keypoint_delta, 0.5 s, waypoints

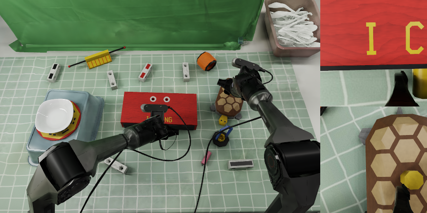R 263 753 440, 15 91 39, 92 2 -39, 38. L -21 820 312, 1 94 35, 100 1 -5, 26. Camera 848, -1 89 45, 100 2 0

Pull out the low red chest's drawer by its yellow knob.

R499494497494500503503500501 L501500500475499501528500499
